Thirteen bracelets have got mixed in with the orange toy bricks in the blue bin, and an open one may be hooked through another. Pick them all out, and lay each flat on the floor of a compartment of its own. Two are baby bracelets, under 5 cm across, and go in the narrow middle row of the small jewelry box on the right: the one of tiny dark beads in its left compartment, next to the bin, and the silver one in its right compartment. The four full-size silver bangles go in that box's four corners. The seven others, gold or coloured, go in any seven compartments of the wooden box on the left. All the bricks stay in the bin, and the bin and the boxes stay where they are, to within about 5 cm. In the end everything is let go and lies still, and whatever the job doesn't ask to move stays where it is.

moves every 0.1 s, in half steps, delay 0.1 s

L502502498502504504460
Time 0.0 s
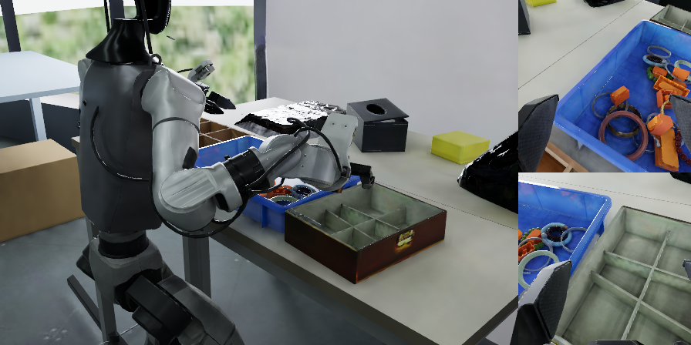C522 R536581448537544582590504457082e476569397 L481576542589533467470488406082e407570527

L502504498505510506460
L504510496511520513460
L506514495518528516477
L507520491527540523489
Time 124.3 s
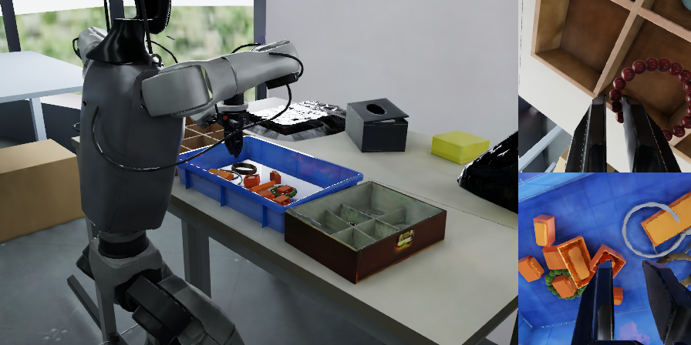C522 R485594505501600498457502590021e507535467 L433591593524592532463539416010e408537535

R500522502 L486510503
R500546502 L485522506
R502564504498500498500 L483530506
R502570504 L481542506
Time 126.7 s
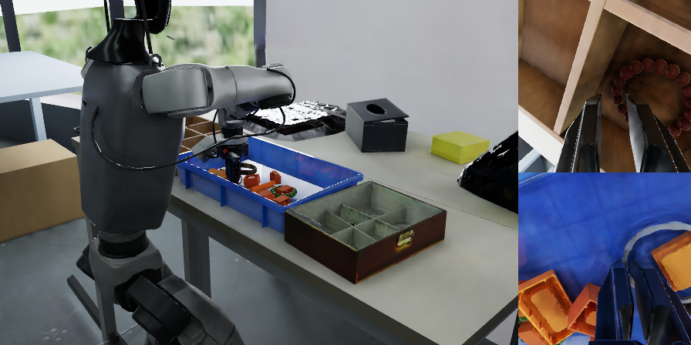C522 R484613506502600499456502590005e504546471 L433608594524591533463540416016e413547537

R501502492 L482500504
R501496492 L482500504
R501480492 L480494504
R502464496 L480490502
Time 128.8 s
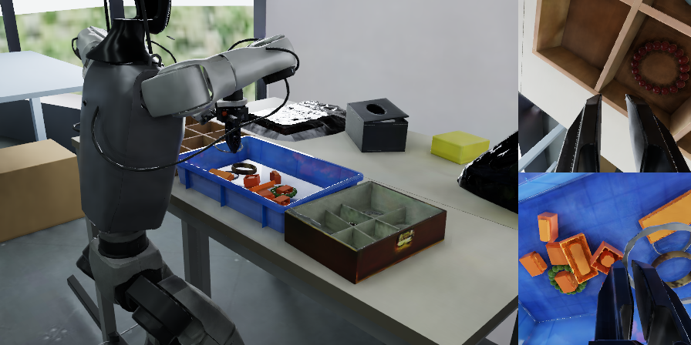C522 R485592505503600495457506590005e505533469 L432591594524591533463540416016e408537535

L484502504
L484502504
L486502501
L486502501
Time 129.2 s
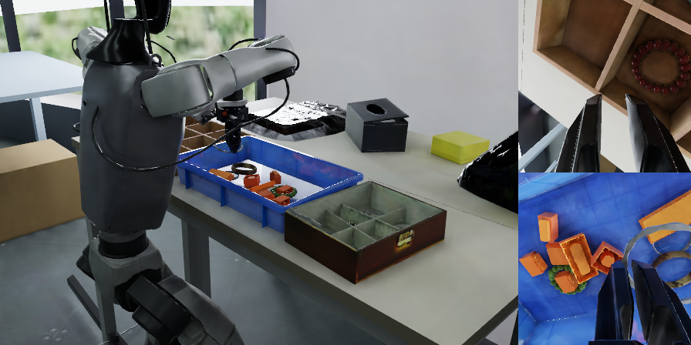C522 R485592505503600495457506590005e505533469 L432591594524591533463540416016e408537535

L486502501
L486502501
L484502502
L486502501
L484500504
L484500504
L484500504
L484500504
L484502504
L482502504
R507500491498502500496 L493502495498498504506
R512500483 L503502486497500506506
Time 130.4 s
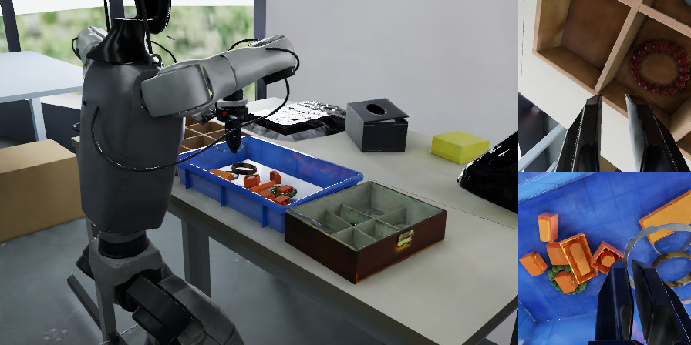C522 R485592505503600495457506590005e506533468 L432591594524591533463540416017e408537535

R524500459496506498496 L524504463493504509500
R532502440494508499496 L541504449491508511500
R547504415492512499496 L564506425487512513500
R554504400492512499496 L579508411486516516500
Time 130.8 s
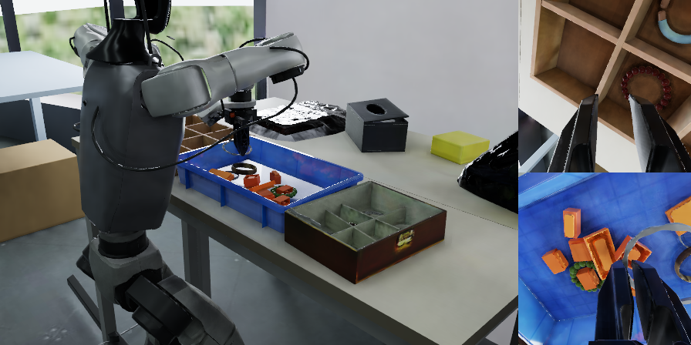C522 R491592498503600493462508592005e509531461 L440591587523593528458535416022e407535535

R564504381490514499496e529480392 L590510400486518518500
R567506372488514499496 L596508397486518520500
R570506366488514499496 L600506395486518520500
R571506368488512499496 L598504399488518519500
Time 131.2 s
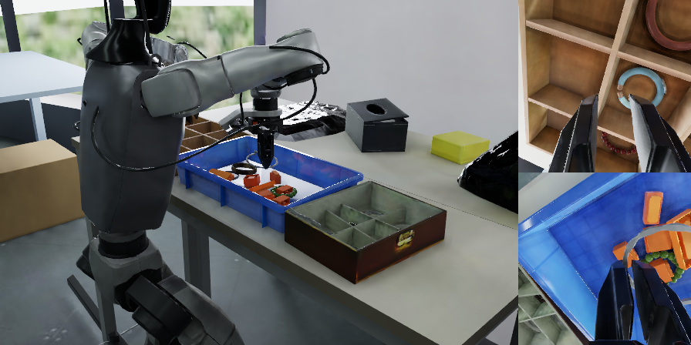C522 R504591477502599488475512596005e514528441 L458592568518597515445523420022e414534536

R572506366486512499496 L596504401488516517500
R574508365484512502496 L596502401488514517500e603520503
R578506365484514502496 L597500405488514517500e610520490
R578506365486514501496 L598496417492512515500
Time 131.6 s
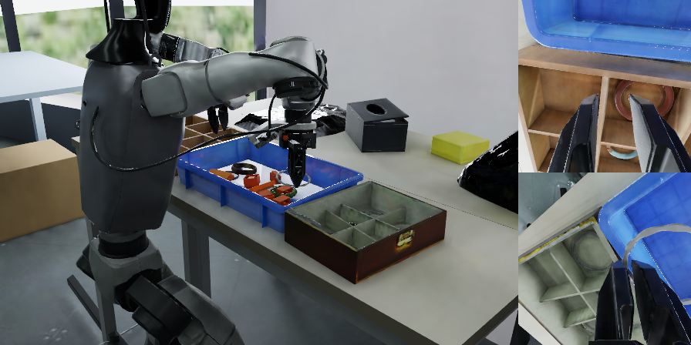C522 R517591454500598482487518598005e510529421 L478593548508600503431507428022e431536538

R575504371486512501496 L582492437495508513500
R571504376486512503496 L569494450497506510500
R558504397488512503496 L546494475501502506500
R549502410490512503496 L531496489500502504500
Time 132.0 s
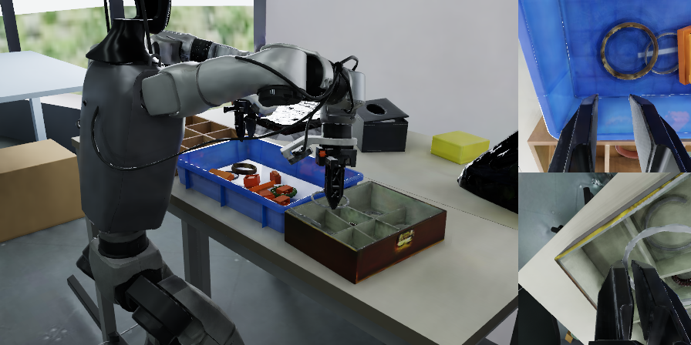C522 R531592432497597476497524597005e507530414 L493593533500600496425497434022e449538532

R533502436494508501496 L514496503
R523502453494504501496 L507496507
R509502475 L501496512506500499500
R502504484 L501496512506500499500
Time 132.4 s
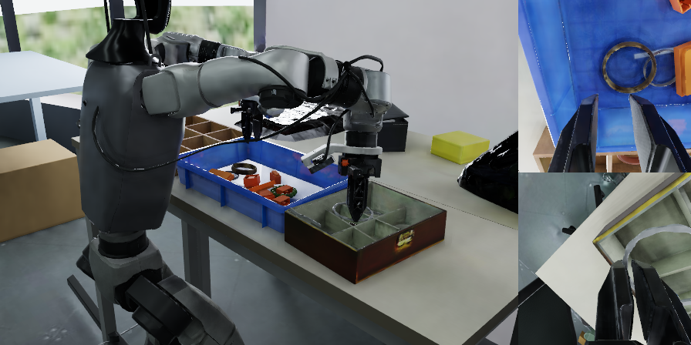C522 R537591423497597474501526597004e508531415 L496593531498600494425495434022e453539530

R497504492 L501496512506500499500
R497504492 L503496510506500499500
R497504492 L503496510506500499500
R497504492 L501496510506500499500
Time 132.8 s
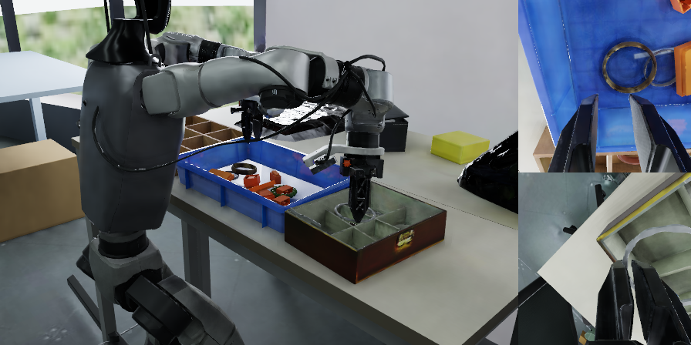C522 R537591422497597474501526597004e508531415 L496593531498600494425495434022e453539530

R497504492 L501494512506500499500
R497504492 L501494512506500499500
R499504494 L501496512506500499500
L501496510506500499500
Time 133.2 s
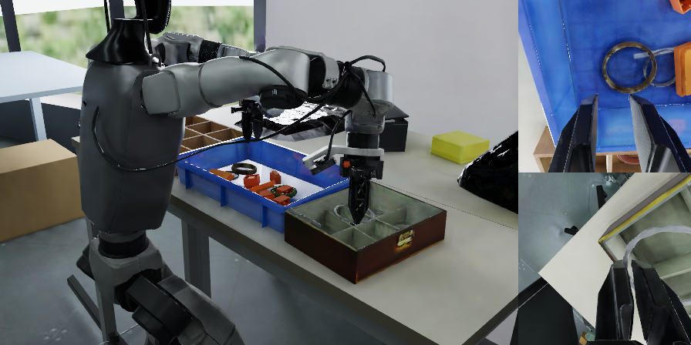C522 R537592421496596473501527596004e508531415 L496593531498600494425495434022e453539530

L501496510506500499500
L501496510506500499500
L501496510506500499500
L501496510506500499500
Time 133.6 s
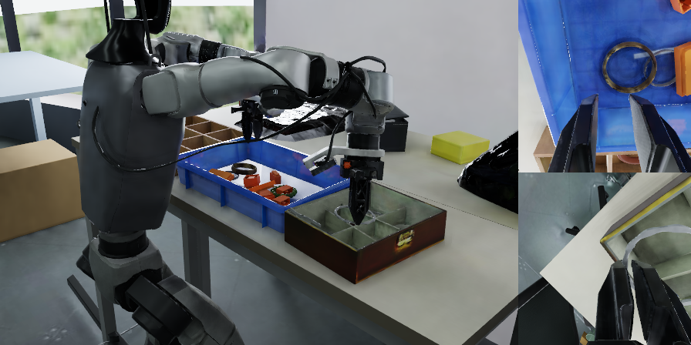C522 R537592421496596473501527596004e508531415 L496593531498600495425495434022e453539530

L501498508
L501498506
hold
hold
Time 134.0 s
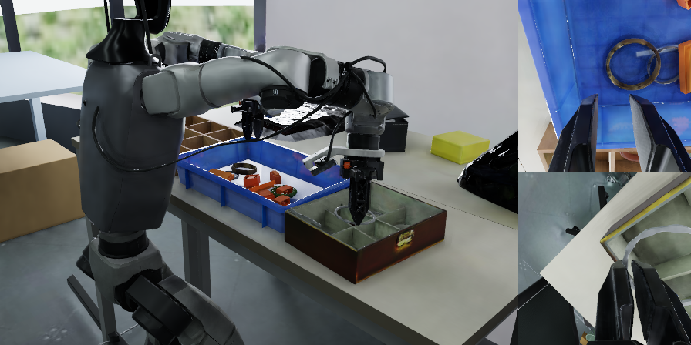C522 R537592421496596473501527596004e508531415 L496593532498600497425496434022e453539530

hold
R500504500 L500510502
R500508498498500500496 L500522502
R500522498496500498496 L500546504502498498500
R502532498496500496496 L500566504
R502544498 L502570502
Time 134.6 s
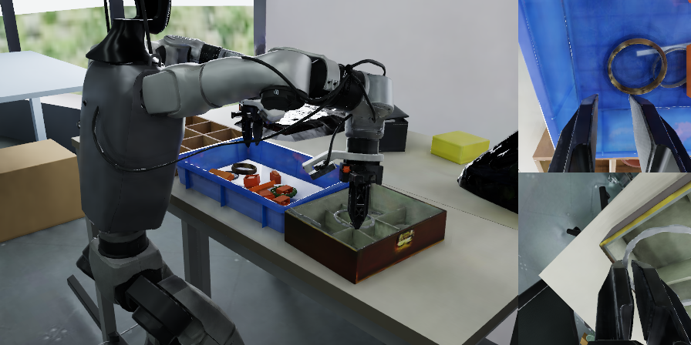C522 R537595421496596471501529596004e509532416 L495600532498600497425497433022e453542530

R504552498498500496496 L504564502
R504554500 L504552504
R504550502 L502542502
R504540500 L502528502
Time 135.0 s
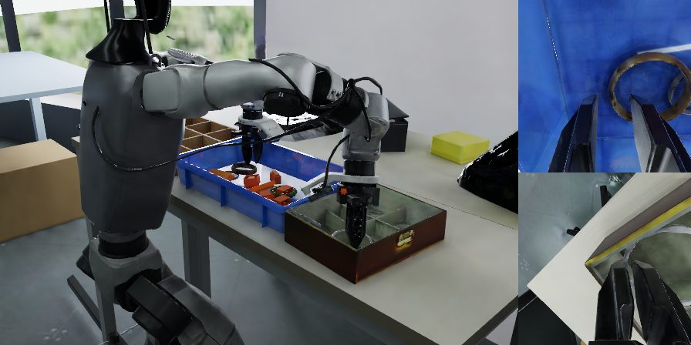C522 R536604421496595470501530595004e510534417 L496609533498600498425497433022e454548529

R504532498 L502520500
R506522497 L502512500
R504514498 L500508498
R504506498 L498506498498500500478
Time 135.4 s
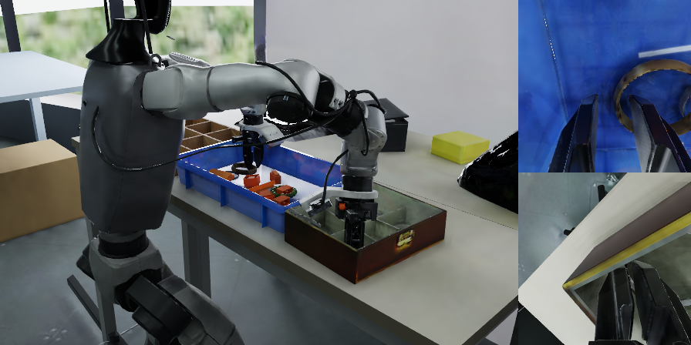C522 R536609421496595470501530595004e511537419 L496611533499600498425498433022e455550528

R504502496 L498506496498500500478
L496506496498500500491
R502498496 L496506496
L496506496
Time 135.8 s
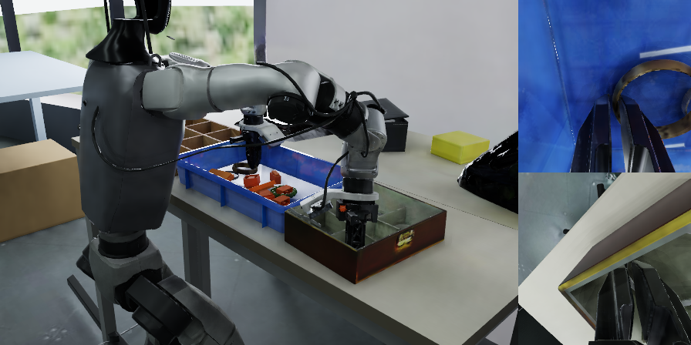C522 R537610421497595470501530595004e512537419 L497611533500600498426499433005e455550528

L496506496
R500498496498500500514 L496506496
R502498496498500500507 L496506496
L498506496
